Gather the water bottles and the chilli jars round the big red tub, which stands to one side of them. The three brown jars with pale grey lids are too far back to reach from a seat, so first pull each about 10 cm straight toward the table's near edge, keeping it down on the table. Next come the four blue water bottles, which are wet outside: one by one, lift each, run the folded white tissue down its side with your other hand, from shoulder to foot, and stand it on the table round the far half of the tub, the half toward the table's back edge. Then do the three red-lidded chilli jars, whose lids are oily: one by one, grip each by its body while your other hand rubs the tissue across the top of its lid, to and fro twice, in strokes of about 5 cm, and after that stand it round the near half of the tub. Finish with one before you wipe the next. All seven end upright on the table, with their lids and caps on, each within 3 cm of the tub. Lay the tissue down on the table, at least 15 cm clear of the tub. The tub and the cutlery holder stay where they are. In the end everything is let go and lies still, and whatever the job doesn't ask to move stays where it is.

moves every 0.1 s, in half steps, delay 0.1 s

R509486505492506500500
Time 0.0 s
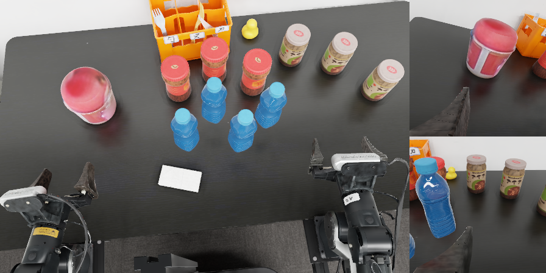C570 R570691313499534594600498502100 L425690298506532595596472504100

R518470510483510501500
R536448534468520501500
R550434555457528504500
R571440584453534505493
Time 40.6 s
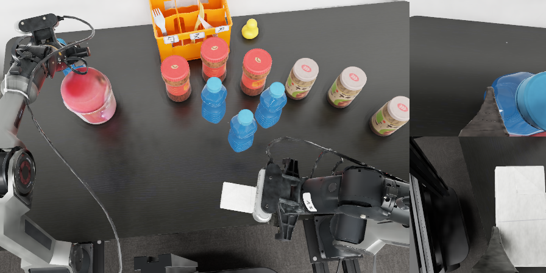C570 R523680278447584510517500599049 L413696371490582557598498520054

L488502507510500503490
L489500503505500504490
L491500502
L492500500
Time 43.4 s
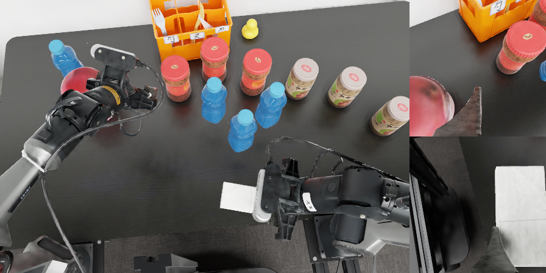C570 R523681278447585510517500599049 L465679339525578558592499462079

L658500414493558504507
L659498416493556504500
L653500421493552504500
L644502424493546504500
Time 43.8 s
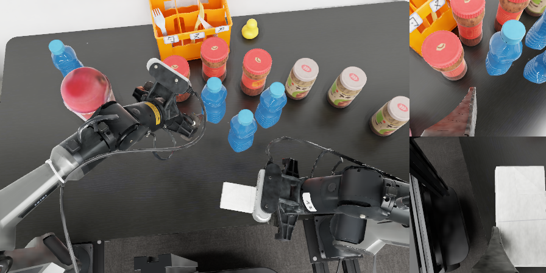C570 R523681278447585510517500599049 L490677327541578547576499435087

L612504440494534505500
L583506452494524505500
L547510468494514505500
L523512480494508505500
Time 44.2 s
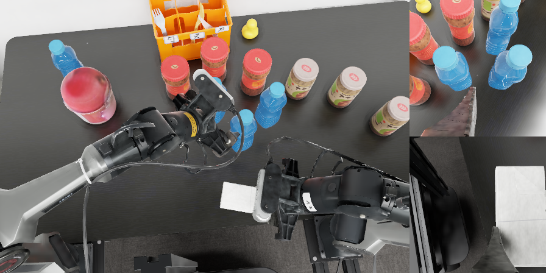C570 R523681278447585510517500599049 L507675319549578538563499422087

L510514486494504505500
L508514488494504505500
L508514488494504505500
L508514488494504505500
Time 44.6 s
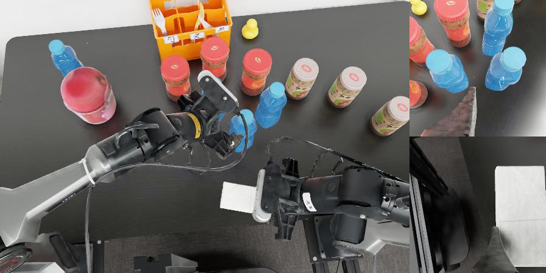C570 R523681278447585510517500599049 L508676318549579538562499421087

L505510489494502505500
L504506493
hold
hold
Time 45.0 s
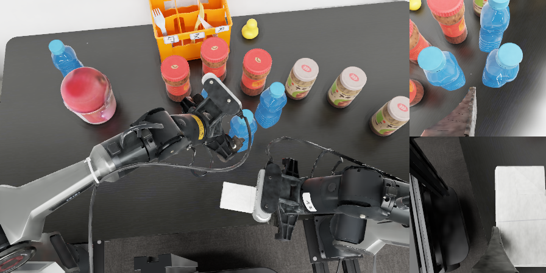C570 R523681278447585510517500599049 L509677317548581535561499420087

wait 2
L515526511
L531550522
L551582538
L563596548
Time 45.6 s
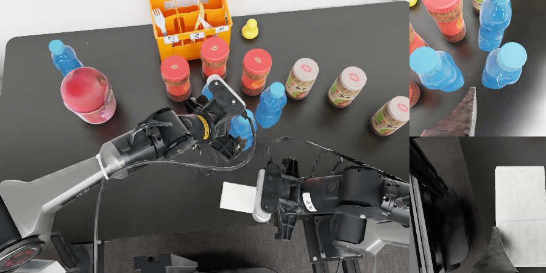C570 R523681278447585510517500599049 L511681317547582534560499420087

L558582545504500495500
L547560539504500495500
L527526529506498493479
L513504521506498495479
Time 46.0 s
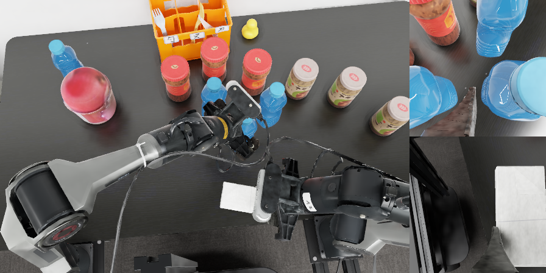C570 R523681278447585510517500599049 L520697323546583533560499420087

L504492514504498495489
L501490511
L501492511
L499494510
L500494508503500497471
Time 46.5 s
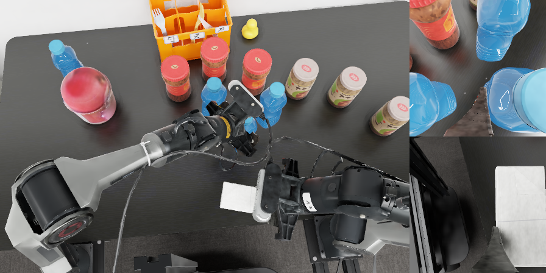C570 R523681278447585510517500599049 L521698324547582533560498420067

L500496506502500499471
L499498502502500501484
L499498502500500500485
L499498502500500500486
L500498500500500500486
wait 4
L492480500
L484460497
L470450495502512501490
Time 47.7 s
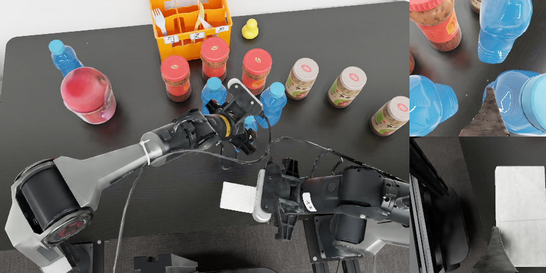C570 R523681278447585510517500599049 L521698325547582534560498420053

L464440495503524497490
R507496525501510498490 L464436495506536493490
R512494550501522498490 L461442492506544493490
R520488592498528493490 L456450487504552495490
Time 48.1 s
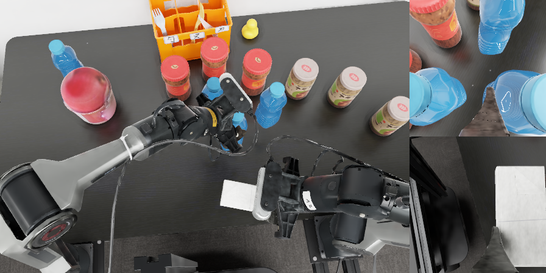C570 R524680280448585512520499598049 L514692324550583527549499413053

R524482616495528488490 L451456483504558495490
R514474632494518486490 L444456479502564494490
R503470635493510488490 L439456475502568494490
R485474604494504492490 L440458476502552494490
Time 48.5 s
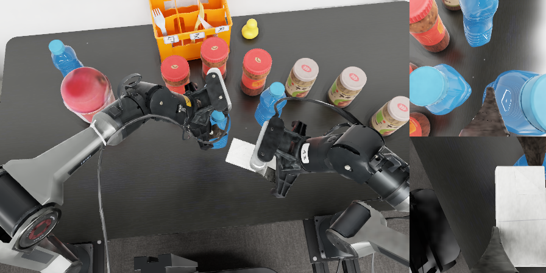C570 R527678297456588519535498594049 L506688323555583512523499403053

R472482571 L446456477502536492490
R476492530 L471460485502518492490
R487496509 L491470487500508492490
R494498498 L503478489498504493490
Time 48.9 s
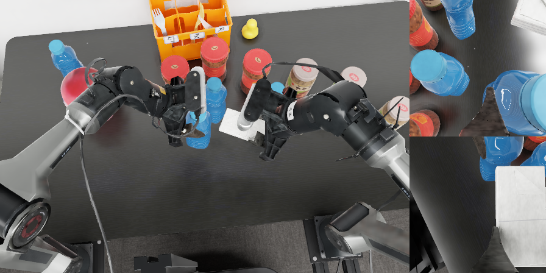C570 R523675313461590517537498593049 L495685321556583500499500400053

R497498495 L505480489498502493490
R497498495 L507482490498502493490
R497498495 L507482490500500494490
R497498495 L506484493
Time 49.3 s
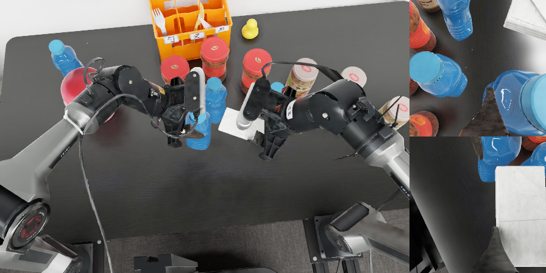C570 R523675313461590517537498593049 L496684320557582498498499400053

R499498498 L504488495
L501496496
hold
hold
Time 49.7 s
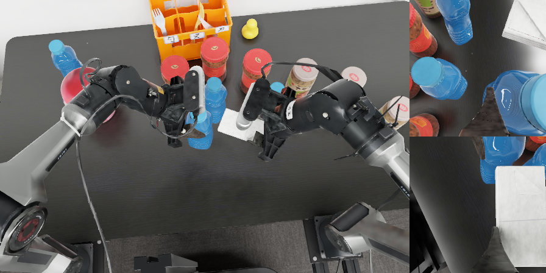C570 R523675312460590516537500593049 L496682320559581499499500400053

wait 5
R486500506
R472498510
R462498516
R461498518
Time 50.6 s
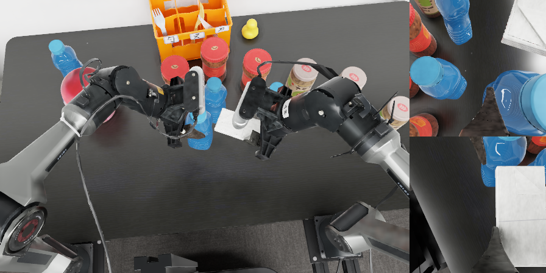C570 R520675313460590515536501593049 L496682320559581499499500400053

R478520516
R497542511
R504572507
R506592508
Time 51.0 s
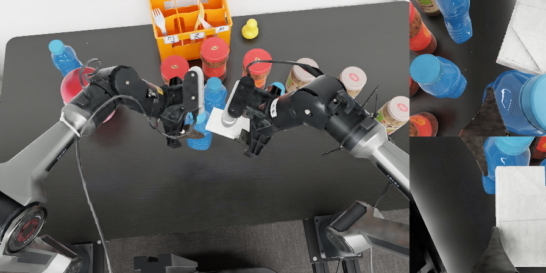C570 R517678314460590515536501593049 L495683320558581499499499400053

R502598509 L504496499
R499600510 L506494500
R499596510 L504496499
R497596510 L504496501
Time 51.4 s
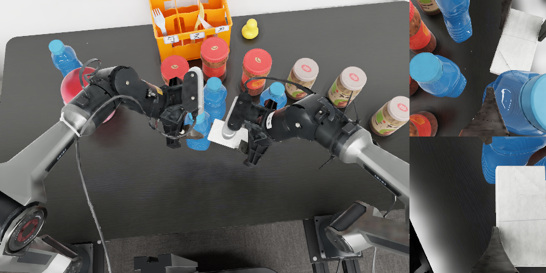C570 R518694314461591514536501593049 L495683320558581499499499400053

R497578510506502502490 L504496501
R499562510506502502490 L504496501
R516544503
R531534493
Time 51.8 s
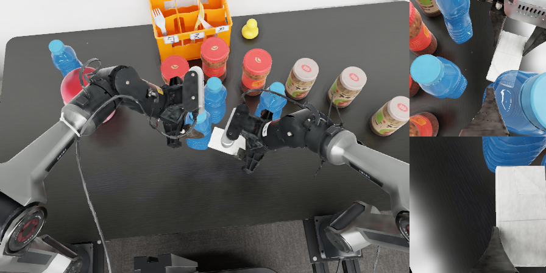C570 R518706314461591515536500593049 L496682320559581499499500400053

R529522494
R518510497 L496502501
R508500502 L495504503
R505498504 L495504503
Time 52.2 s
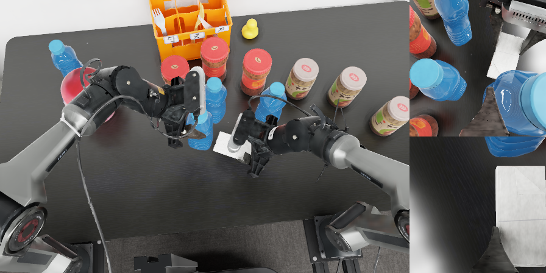C570 R521710313460591515536501593049 L497682319559581499498500400053

R504500501 L495502503
L496502501
L498502501
hold
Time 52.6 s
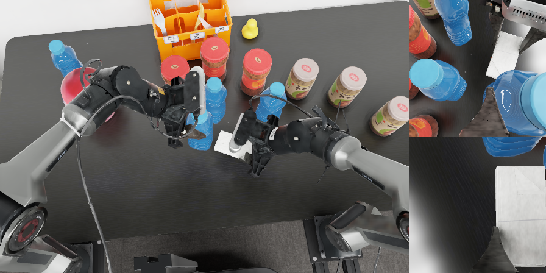C570 R521710313460590516536499593049 L497682319559581499498500400053

hold
hold
R514494481501508502490 L473500513499490502490
R528486463500514506490 L448496526498480501490
R525478445503520509490 L413492553498450499490
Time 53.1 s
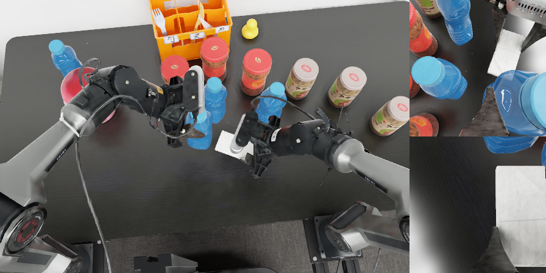C570 R522709313460590517537499593049 L496682320559581499499500400053

R513472435505520512490 L390490573498426499490
R503472436503516509490 L388488587500408500490
R498474445503512509490 L393486597502400499490
R495476455503502505490 L405484601503400497490
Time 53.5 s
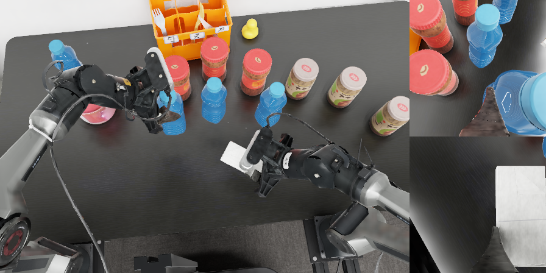C570 R525704301455586524548500588049 L479679331555581521539498408053

R494478458503494503490 L413484601503402497490
R498488472501492498490 L422484600505408497490
R502496486 L428480601507414498490
R503498497 L432478607509416498490
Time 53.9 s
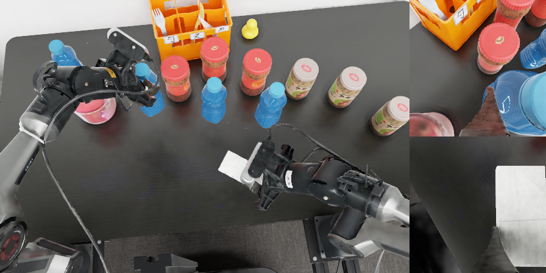C570 R523701295452584525547501588049 L465678345536582545580497440053

L433480611509418498490
L422492621511416499490
L409506627510414501490
R499496502 L397538611508430502490
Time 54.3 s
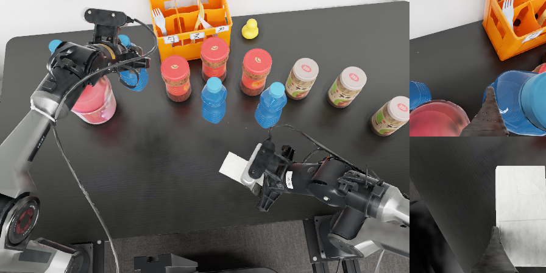C570 R524701295453585524547501588049 L456677359515581557598497478053

L388566594505446504490
L404576563505468504490
L427572543508480502490
L452554527510490503490
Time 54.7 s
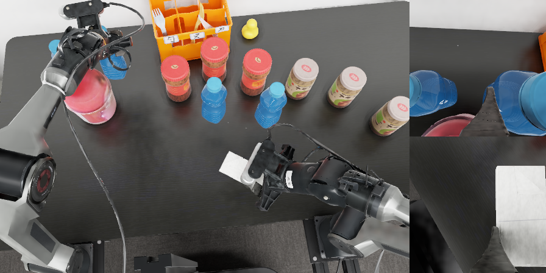C570 R524701295453585524546500589049 L438689374492582557599498516053

L467544519508496502490
L477532514508500502490
L482524511508502502490
L488512511507502504490
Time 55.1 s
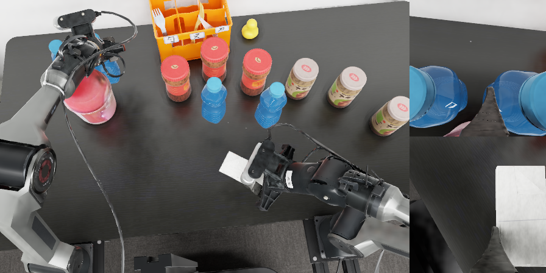C570 R524701295453585524546500589049 L432697375490581557598497522053

L494504513507504504490
L497504510503504503490
L500504508503504503490
L500502508503504503490
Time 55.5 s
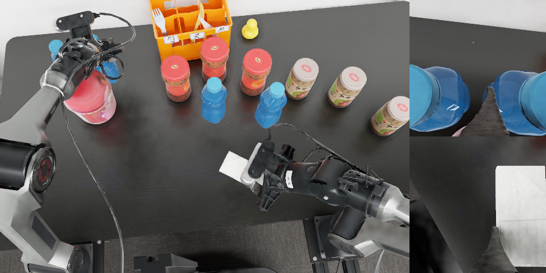C570 R524701295453585524546500589049 L431697375489580558598497522053

L500504508503504503490
L500502508
L499502504
hold
hold
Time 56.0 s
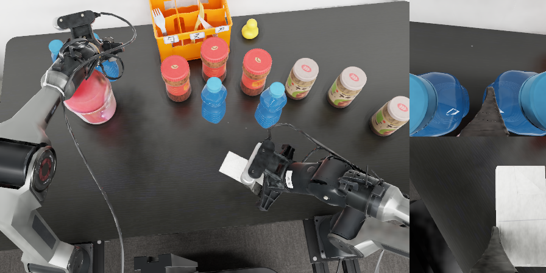C570 R524701295453585524546500589049 L431697376489579560598498520053

hold
hold
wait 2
L498502499500500500514
L499502498500500500511
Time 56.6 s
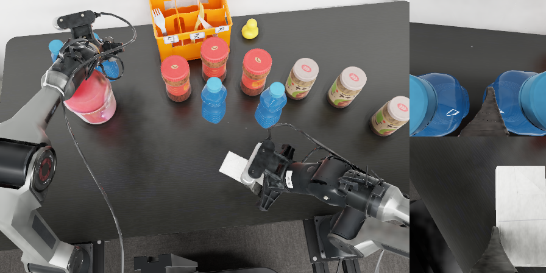C570 R524701295453585524546500589049 L431697376489579560598498520055

L505482483500502500507
L512466466
L543452442496512501500
L571450423494520500500
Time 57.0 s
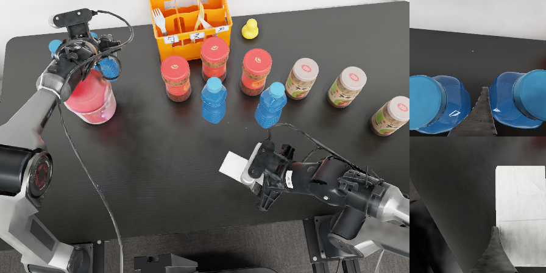C570 R524701295453585524546500589049 L431692375490577563598497519064

L614460405491538502500
L639470398489552501500
L655482396489564503513
L661490396489570503513
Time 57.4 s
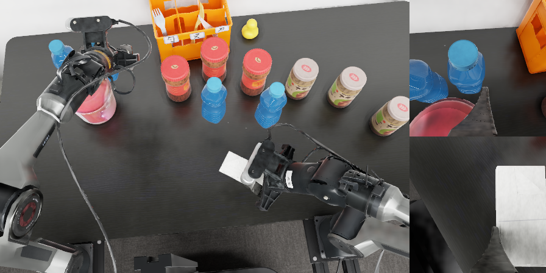C570 R524701295453585524546500589049 L449683362503577564600498497066

L663494397491572503517
L663494395491572503511
L654494398491568503507
L645492400490564505500
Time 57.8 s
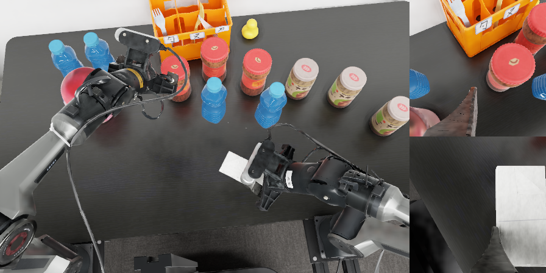C570 R524701295453585524546500589049 L472679349524578558593499463086

L614490420493548504500
L587490439495534503500
L550500461493518502500
L526508476493508502500
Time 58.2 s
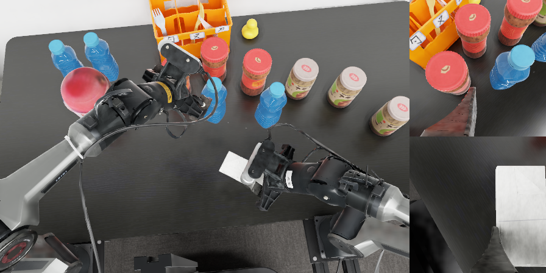C570 R524701295453585524546500589049 L491676337538579548578500438087

L513514485493504502500
L510516488493502502500
L508516488493502502500
L508516488493502502500
